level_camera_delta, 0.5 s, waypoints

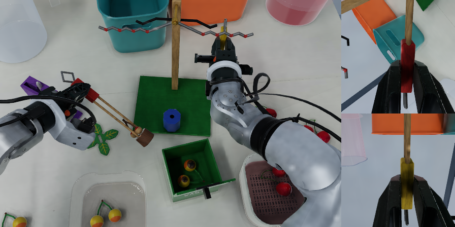R 106 479 411, 7 18 98, -100 2 7, 12. L -163 487 298, 41 50 77, -59 79 -20, 12. Camera 682, 0 89 45, 100 0 0

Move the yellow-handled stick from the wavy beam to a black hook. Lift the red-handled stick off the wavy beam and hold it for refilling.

R501500500500500500488 L494509483475499457488
